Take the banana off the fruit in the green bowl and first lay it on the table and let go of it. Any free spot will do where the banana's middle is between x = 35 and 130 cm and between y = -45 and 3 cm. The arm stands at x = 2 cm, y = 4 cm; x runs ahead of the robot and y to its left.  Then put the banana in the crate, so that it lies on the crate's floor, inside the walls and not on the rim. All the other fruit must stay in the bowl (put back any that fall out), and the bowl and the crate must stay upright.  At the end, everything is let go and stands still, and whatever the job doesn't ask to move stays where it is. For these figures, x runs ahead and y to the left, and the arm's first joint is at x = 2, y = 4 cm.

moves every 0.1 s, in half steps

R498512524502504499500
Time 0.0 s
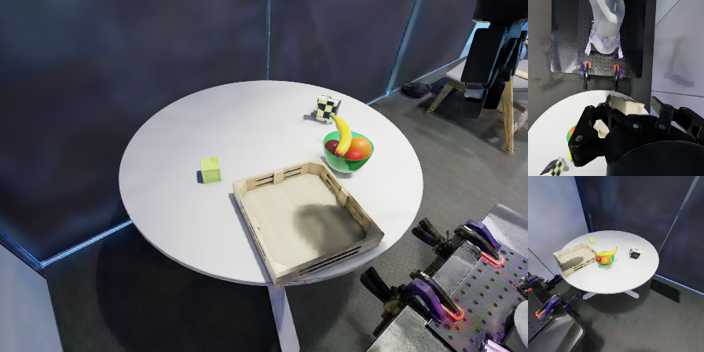C545 R576554332503594466424480438088e646472261

R494526547504506499500
R491538574506512500494
R492546590508514497494
R493548598508516497500
R492544601509516495500
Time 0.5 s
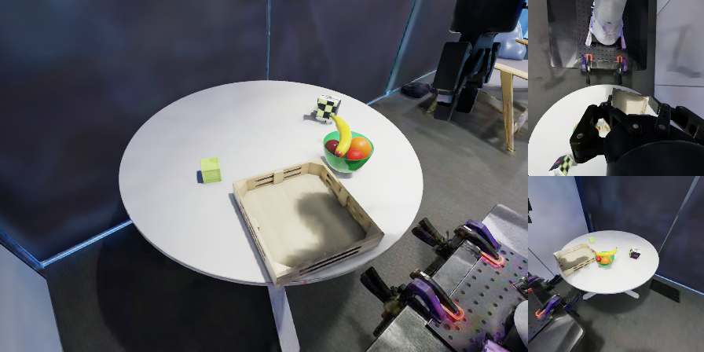C545 R574561343500595470420482443082e641470267

R491540603511518496500
R489538604511518496500
R489538604511520496493
R490538606511522494493
R492538605512522493495
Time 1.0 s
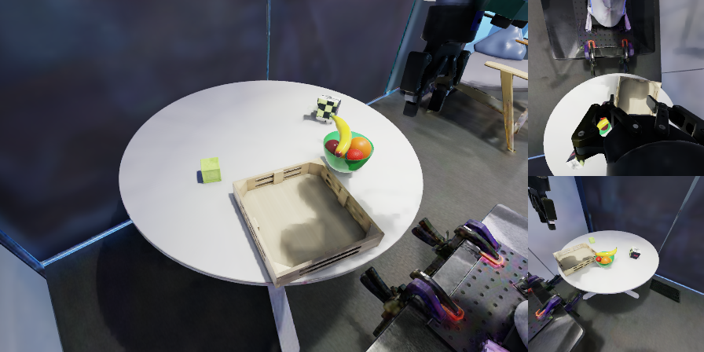C545 R572569359498597476414486451075e633467277

R490538608512522493500
R490540608513522495500
R490538606513522495500
R492540607513524495493
R492540607513524495493
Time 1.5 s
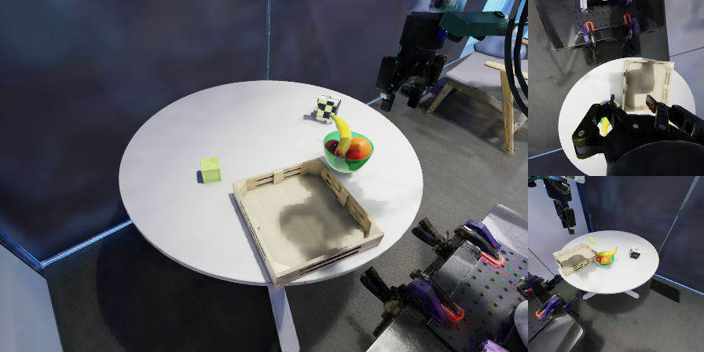C545 R570577376497599484408491462071e626467288

R492540607513524495495
R492542607512524493500
R490544608512524493500
R490544606512522493500
R490546606513522495494
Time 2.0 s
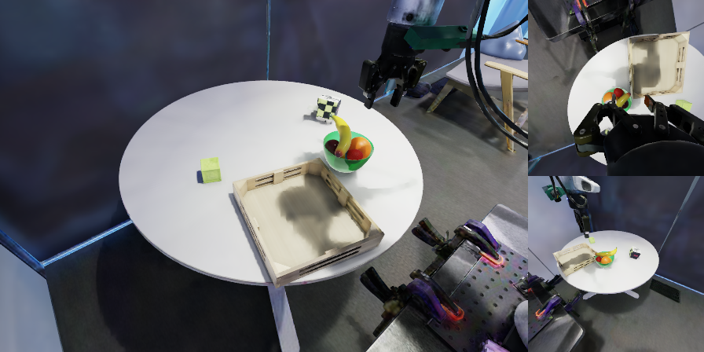C545 R568584392497600492403495475067e619469299

R492548605513522495494
R492548605513522495500
R494550605513520495500
R492552605511520496500
R493552603511520496500
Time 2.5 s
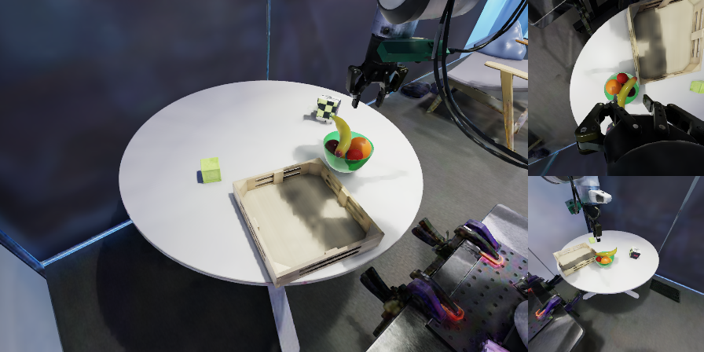C545 R566593408497600499401497487062e612474311

R493554598511518494500
R494550587509514495500
R494544577509512495500
R496536565508510497500
R498526552506508498500
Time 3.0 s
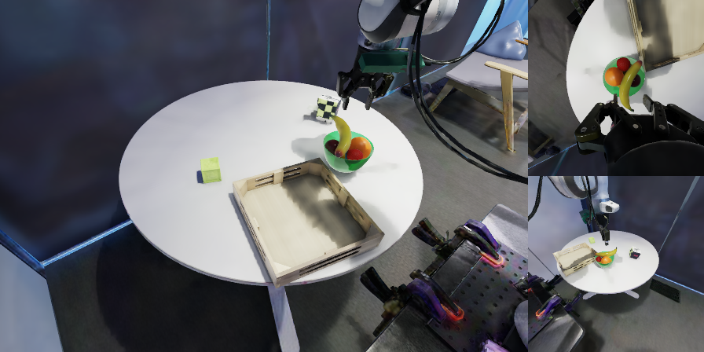C545 R565602420499600504400499495062e607480320

R501520542506506498500
R500516536504506499500
R499516532504504499500
R500516530503504497500
R500516530504504499500
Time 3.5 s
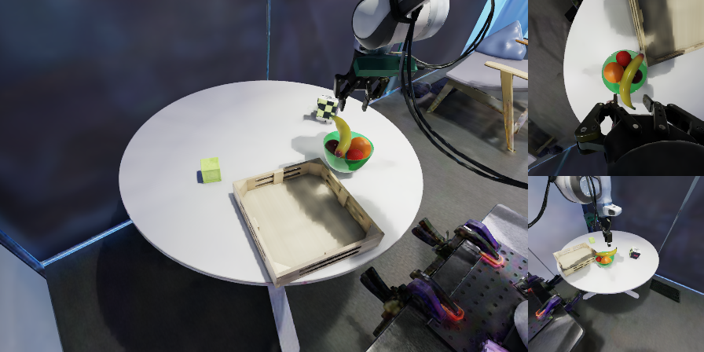C545 R564605423499600505400499497062e605482324

R500516530504504499500
R502514529504504499500
R503510525
R503506520
R502502516
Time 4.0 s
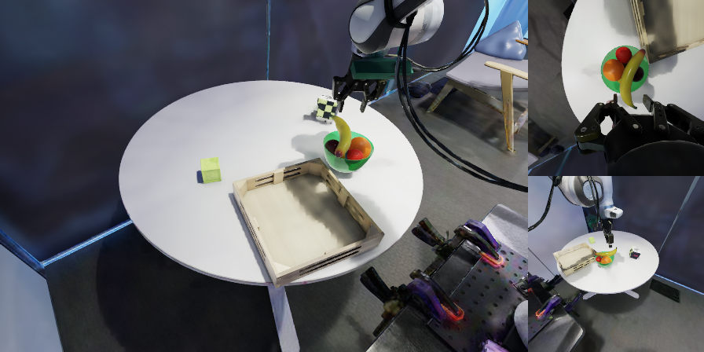C545 R564607426500600506400500499062e604484326

R501500515
R502500512
R503500508
R501500504
hold
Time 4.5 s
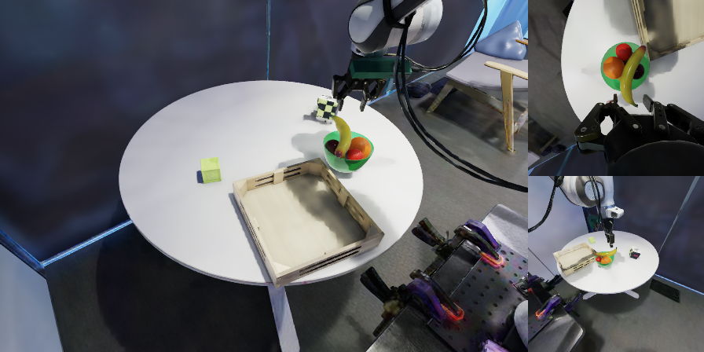C545 R564607427500600506400500500062e603485326

hold
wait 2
R501524502500496500500
R501548504500492500500
R502576506497486499500
R502596506497480499500
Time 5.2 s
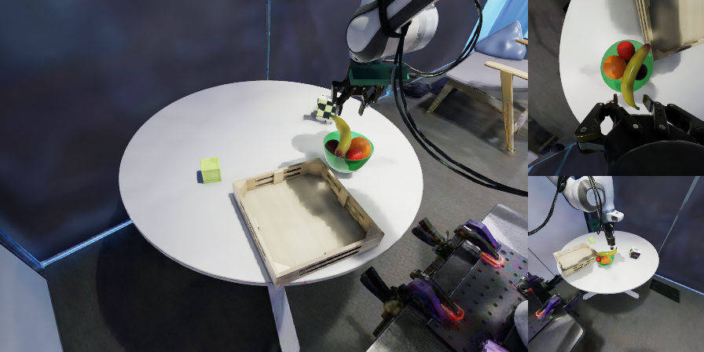C545 R565613428501600507400501497062e602487329

R500576506498484501500
R496566508499488503500
R495556508499490503500
R491546505499492503500
R491540505497494503500
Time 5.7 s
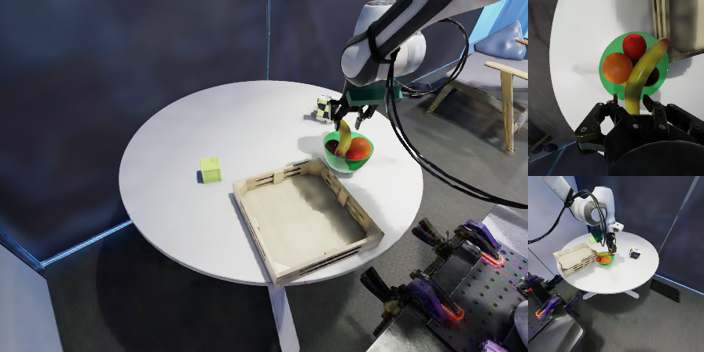C545 R566626429502600506400502492062e599493334

R492526503
R492514503
R492504503499496504460
R494500500499496504460
R493498498499498504460
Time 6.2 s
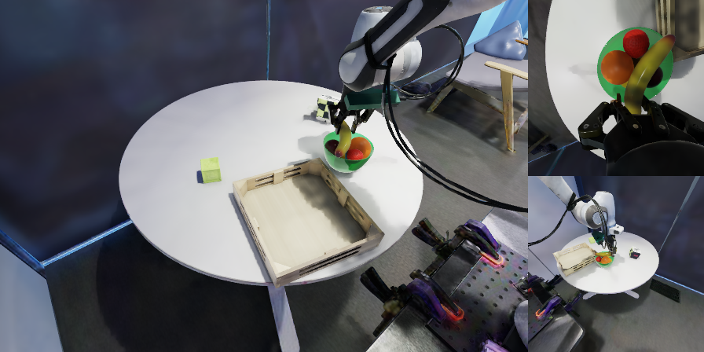C545 R565629429502600506400502491044e599495336

R495498498499498504460
R495500498498498505462
R497500497497498503467
R499500496499500503467
R499500496498500501467
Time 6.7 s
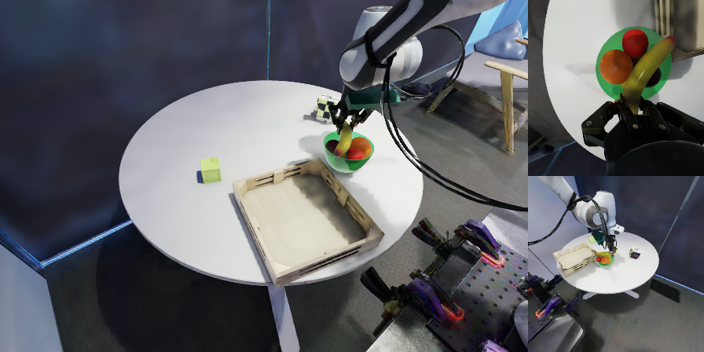C545 R565629429500600506401500490034e599495336

R499500496
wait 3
R501474497
R501448497
R501418497
R503396497
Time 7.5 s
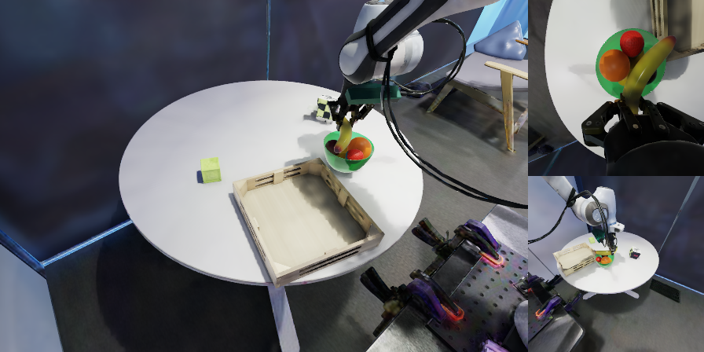C545 R564624430499600505401500490034e600493335

R504414494
R508442493
R512472491
R514492491
R514498491
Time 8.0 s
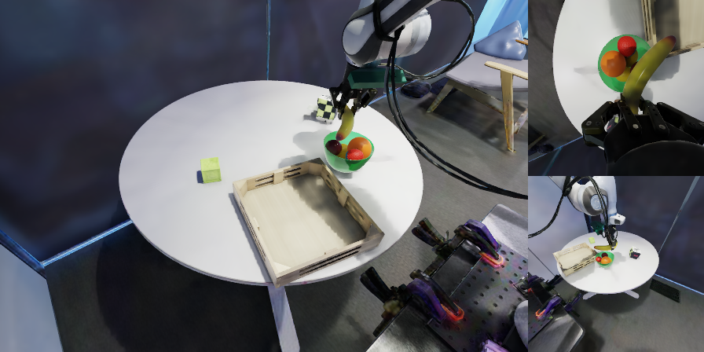C545 R563615430498600505400499490034e602489331

R512496493
R509494495
R505494496
R502494495
R501494496
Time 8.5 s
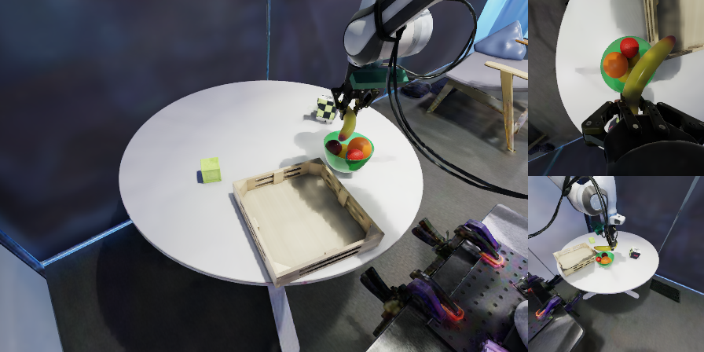C545 R565615429500600505401500490034e602489331

R501496497
hold
hold
hold
hold
hold
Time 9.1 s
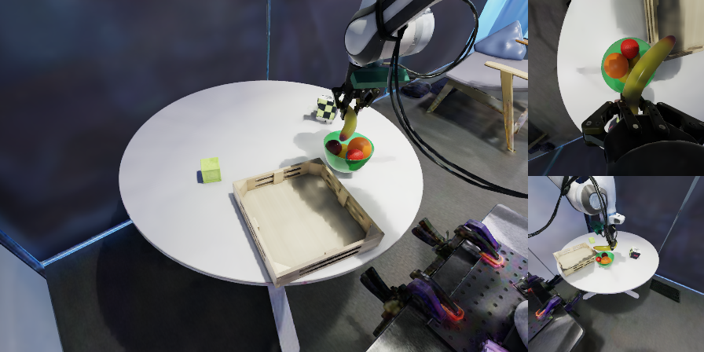C545 R565615429500600505401500490034e602488330

R514502480500504500490
R531502457500506500490
R547500436500508500490
R555498424501510502490
R558494419501512502490
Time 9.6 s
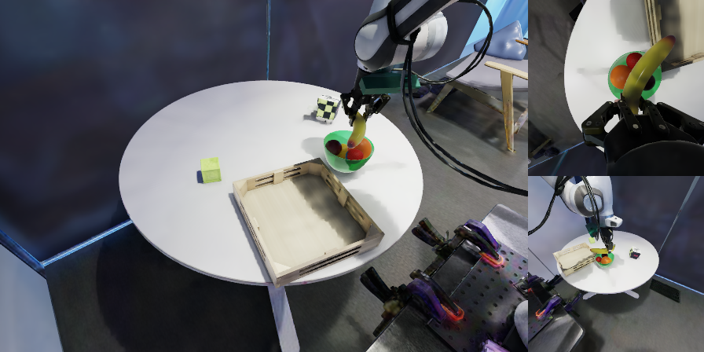C545 R572616421501600503400501494034e605485326

R559498417501514504490
R559500417503514503490
R557504417503514503490
R555510418503514503490
R554516421503516503490
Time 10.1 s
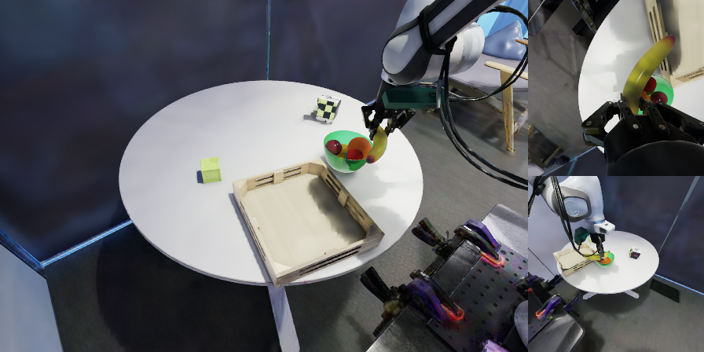C545 R583618405501600501400501503034e610478319

R553520423503516501490
R549534431503514501490
R545544437503514503490
R541552444503514503490
R535564455503514503490
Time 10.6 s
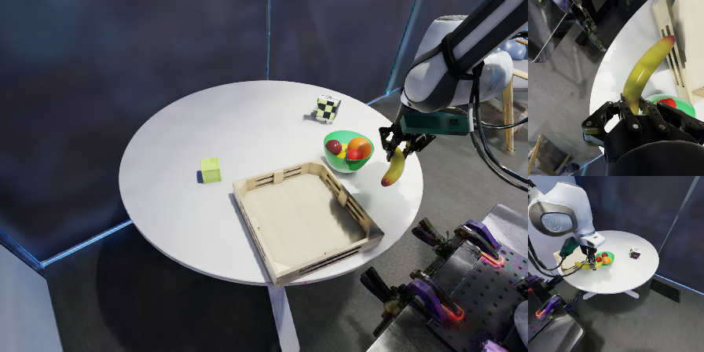C545 R593626391502600499401502511034e612476316

R528572466501512504490
R521572482501510504490
R515580495503508503490
R510586503503504503490
R503580509
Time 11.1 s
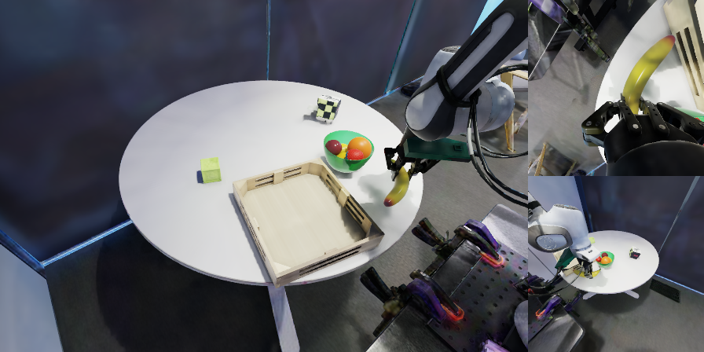C545 R597638384502600498402502517034e610479321

R501572515
R499556520
R494542525504498505490
R493530528504498505490
R493524528504498505490
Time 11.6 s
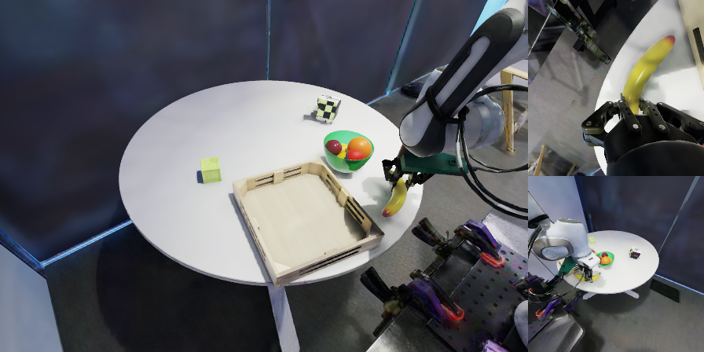C545 R598646383502600498401502517034e608484327

R493518528
R493516528
R493514526504500505529
R493512526503500503529
R493512526503500503529
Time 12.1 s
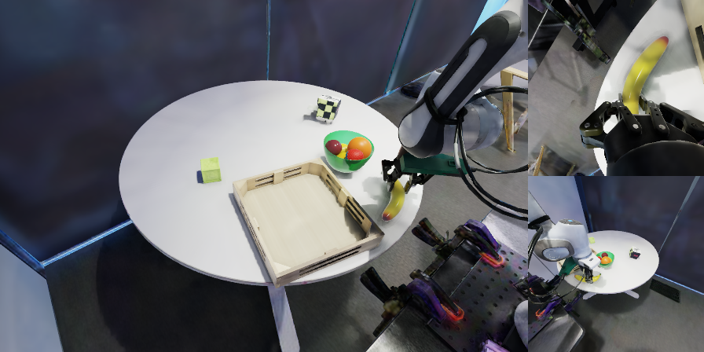C545 R598647383502600498401502517047e607485328

R493512526503500503520
R495512521503500503511
R497510514
R500506506
hold
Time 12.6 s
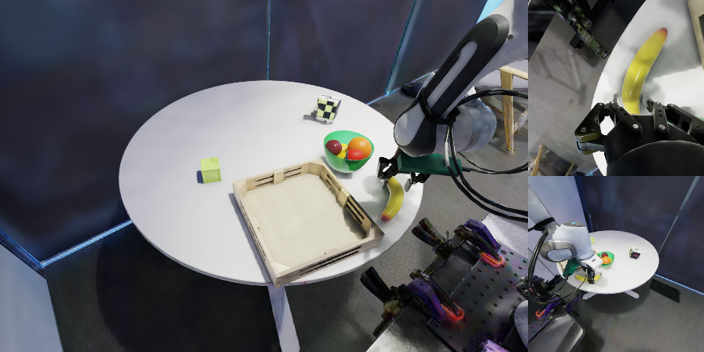C545 R597648386501600500401501517062e607486330

hold
R499496498
R499496498
R499496498
R499496498
R499470498
R499446498
R501422497
R503406490
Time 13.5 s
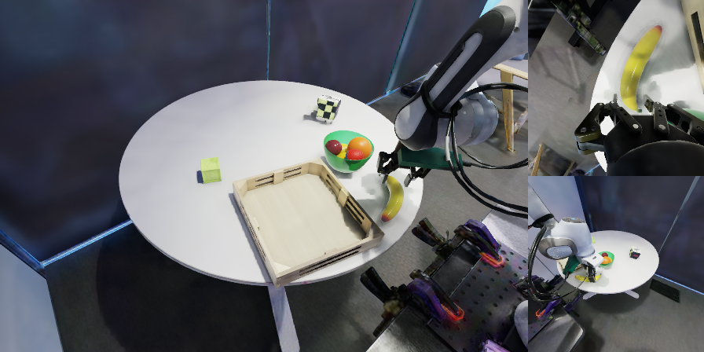C545 R596644389500600501401499517062e608484328

R504424482
R504446477
R505472473
R507488474
R508494476
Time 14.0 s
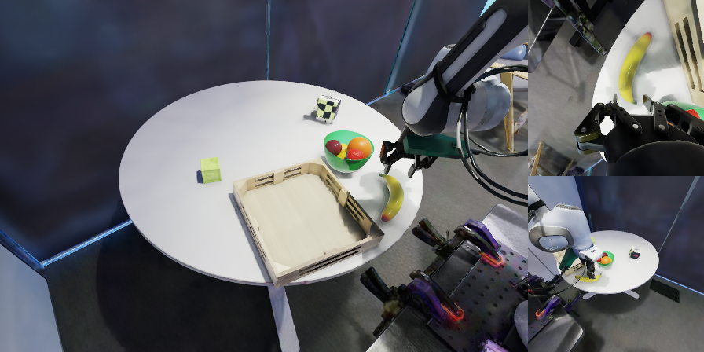C545 R596636389499600501401499516062e610480322

R508494480
R505492485
R503492490
R501492496
R501496497
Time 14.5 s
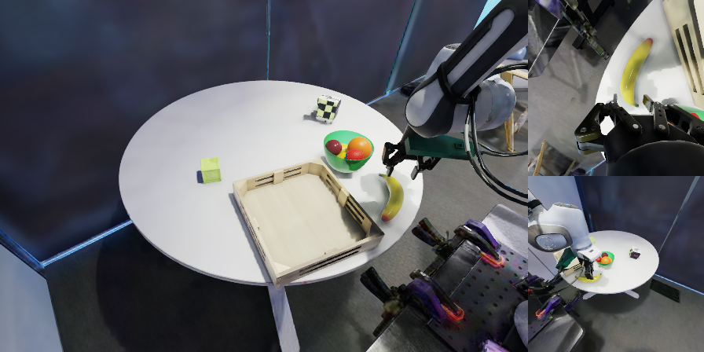C545 R597636386501600500401501517062e610479320

hold
hold
hold
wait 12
R498522490
R497540480
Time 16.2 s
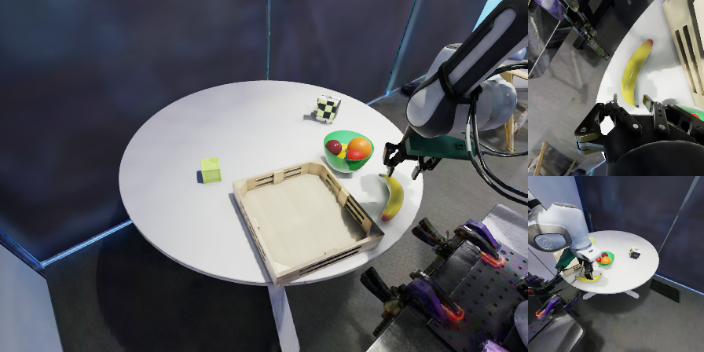C545 R597636385501600499401501517062e610479321

R497562480500498500500
R496574484
R497570492
R500560500
R498538507
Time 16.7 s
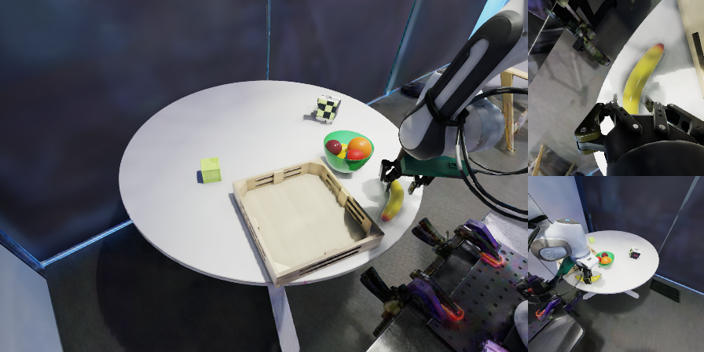C545 R597647381502600498401502516062e607484327

R496520512
R495508515503500503460
R494502513503500503460
R497500510503500503460
R499502504501500502460
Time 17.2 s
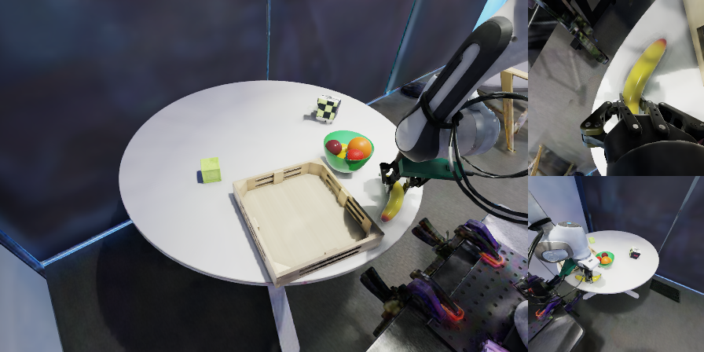C545 R597648383501600500401501516037e607486329

R501502502501500502462
R500502500500500500465
R501502497500500500466
R501502497500500500466
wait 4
R501486497
R501472497
R501446497
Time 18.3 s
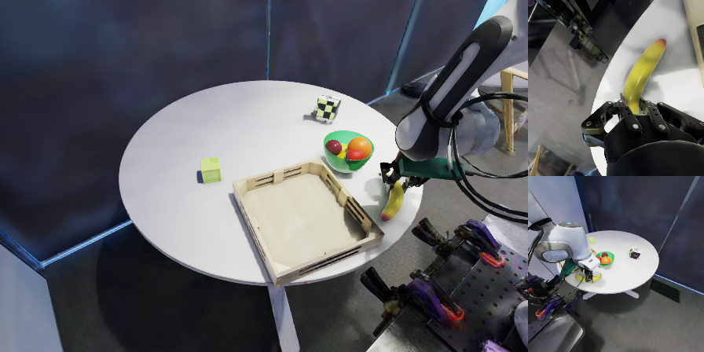C545 R597648383500600500401500516035e607485329

R501420497
R500404494
R500398487
R499420481
R500444477
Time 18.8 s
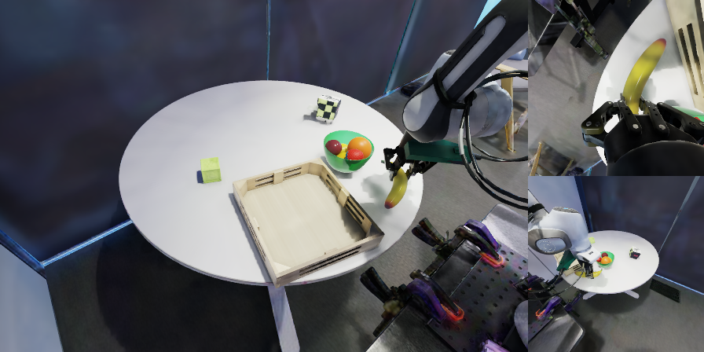C545 R596637386499600501401499515035e610480322

R502464476
R504478477
R503482480
R504480482
R502480487
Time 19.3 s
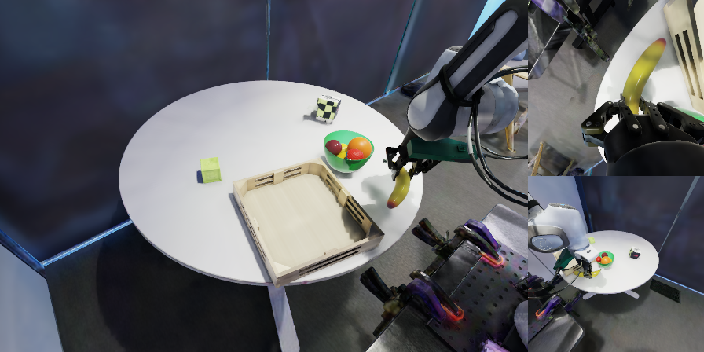C545 R597635384500600500401500516035e611478319

R498482490
R500488494
R501496497
hold
R501504502
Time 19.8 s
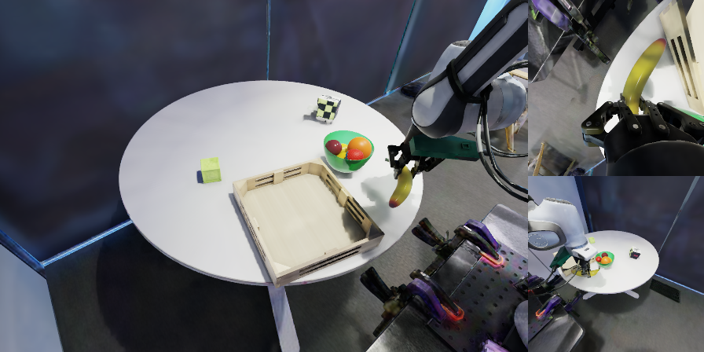C545 R597633382500600500401500516035e612476316

R499506504
R499506504
R499506504
R499506504
R499506504
R499506504
R499504504
R499504504
R498502507
R498502507
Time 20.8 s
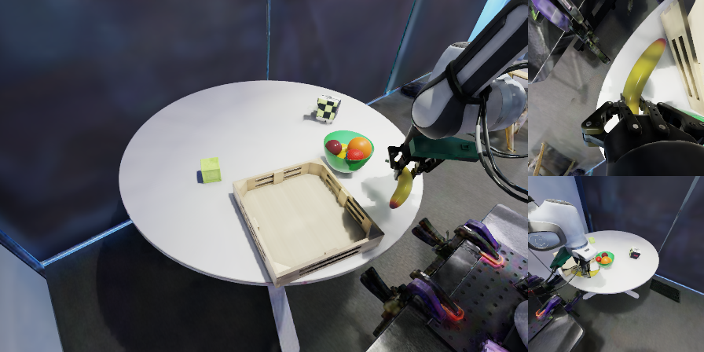C545 R597634382500600500401500516035e612477317

R498500507
R499500504
hold
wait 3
R481478494
R462456490
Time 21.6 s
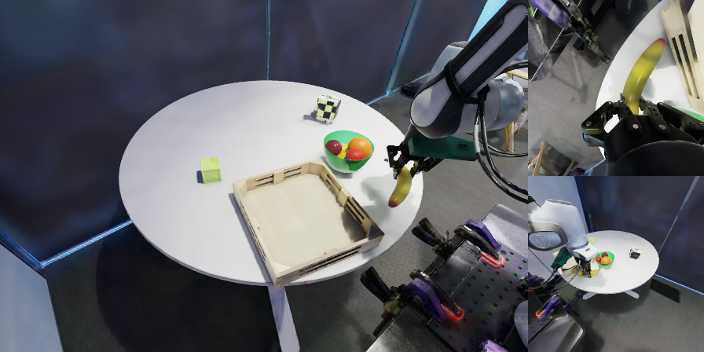C545 R596633383500600500401500516035e611476316

R427430480
R399408469
R391410463
R396422461
R407438462
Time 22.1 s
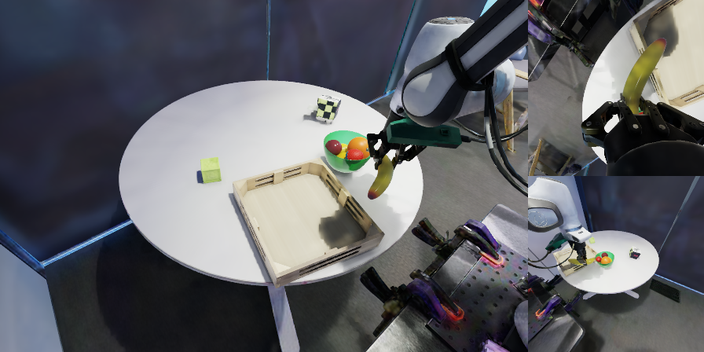C545 R578622380500600501401499515035e612473308

R440460469
R438474471
R434482471
R418486468
R433488473
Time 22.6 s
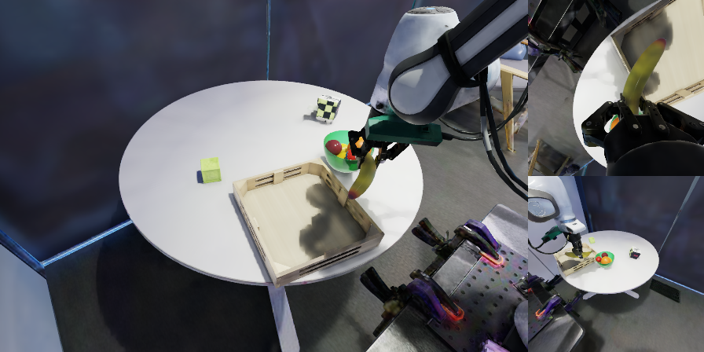C545 R564618376499600501401499515035e611472305

R431500474
R430512477
R419522476496502495490
R433522480496502495490
R433532480
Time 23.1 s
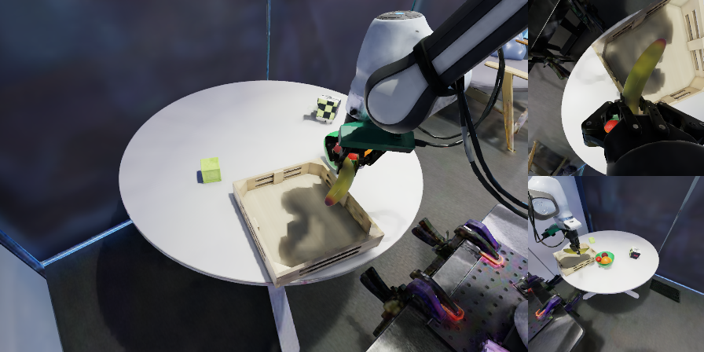C545 R551619372499600501401499515035e605474306

R434542482
R425550481
R439542486
R440552488
R443562491
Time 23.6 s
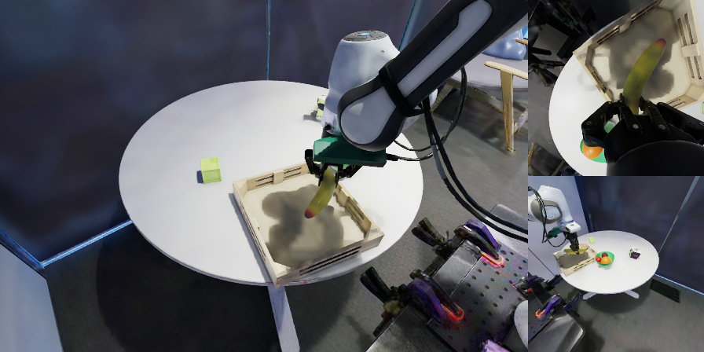C545 R540627369500600500401500515035e596479310

R446568492
R450580493
R457588492
R468580495
R478570497
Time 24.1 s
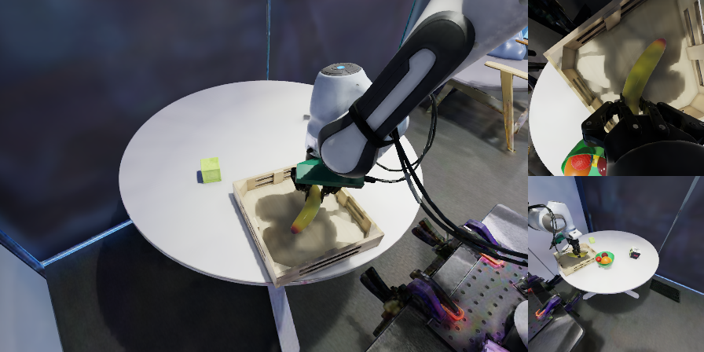C545 R534640367501600500401501514035e587487316

R485550499
R487534500
R489520500
R490512497
R490508497
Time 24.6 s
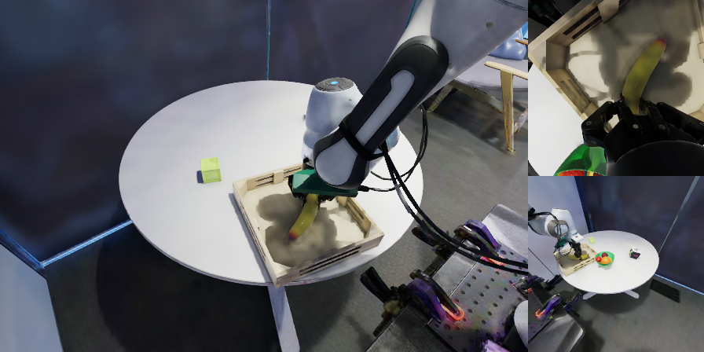C545 R533646368501600500401501514035e583491319

R492506495
R492504495501504502528
R493502494501504502528
R493502494500504500528
R495502493498504501519
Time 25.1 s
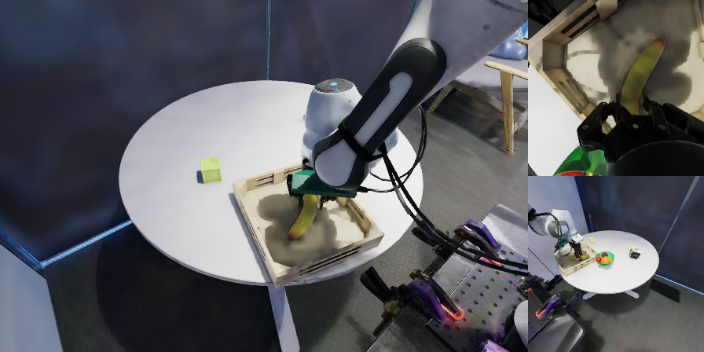C545 R532647368501600500401501514057e583491319

R495502493498504501509
R498502494
hold
hold
hold
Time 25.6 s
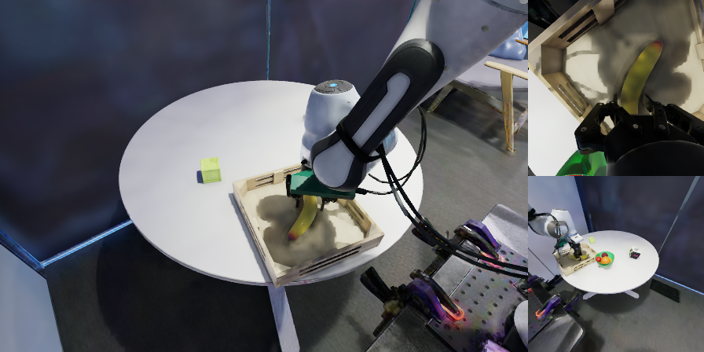C545 R532647367500600500401500516062e583491318

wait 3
R501478502
R501456502
R503422501500500500508
R506390498499500498508
R509370495499500498517
R514364491499500498511
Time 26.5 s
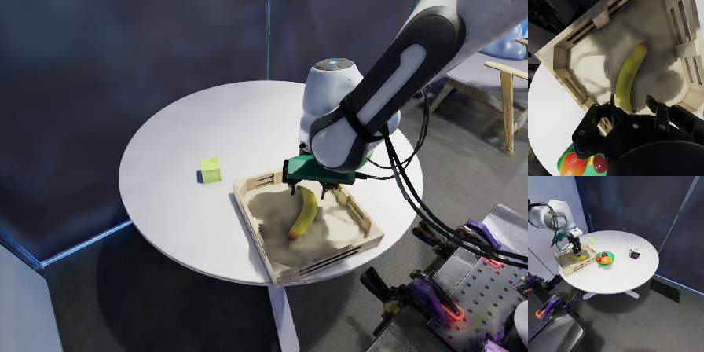C545 R529635369499600500401499516078e587486315

R519378489499500498515
R526394484501498496507
R529430485501498496506
R529460485
R529480487
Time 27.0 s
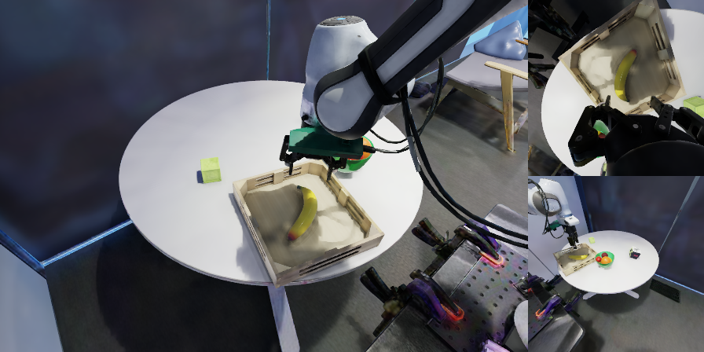C545 R528620368498600499401498516088e595479308

R528492490
R527492492
R523490494
R519490495
R513490495
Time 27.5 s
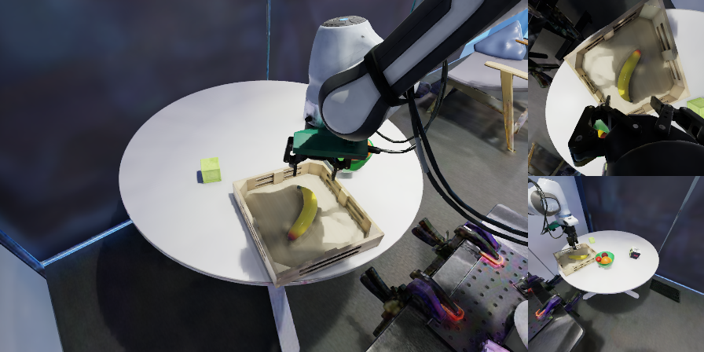C545 R531620368500600500401500516088e596478307

R508492497
R504496499
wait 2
R498504501
R496504501
R496504501
R497504503
R497504503
R497504503
R497504503
R497504503
R497504503
R497502503
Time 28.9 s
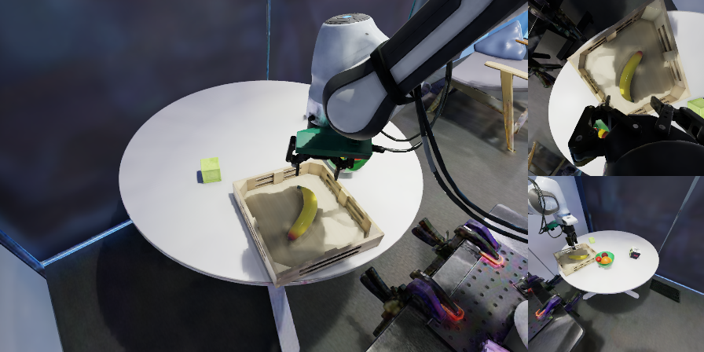C545 R532619367501600500401501515088e597477307

R497502503
R497500503
R495500504
R497500503
R497500503
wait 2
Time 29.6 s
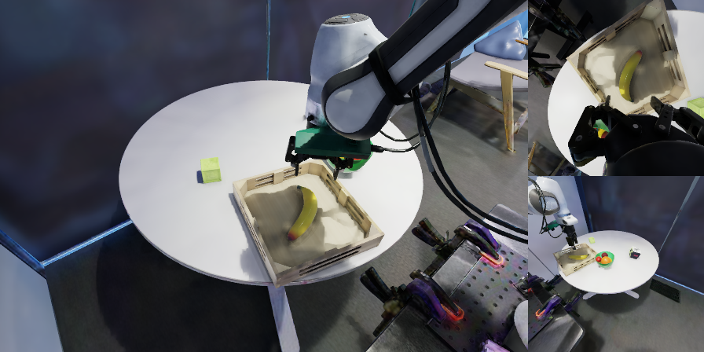C545 R532619367501600500401501515088e597477307

hold
hold
hold
hold
hold
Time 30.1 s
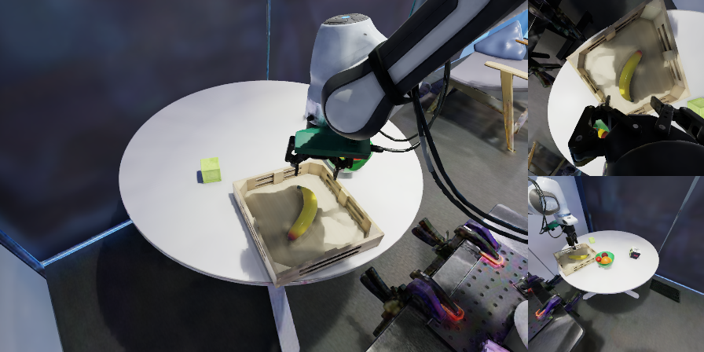C545 R532619367501600500401501515088e597478307

hold
hold
hold
hold
hold
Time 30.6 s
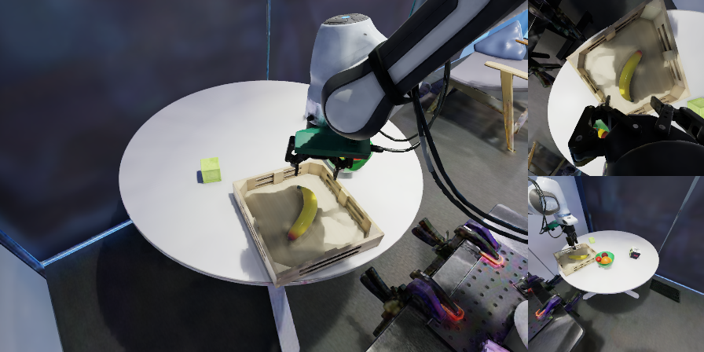C545 R532619367501600500401501515088e597478307

done
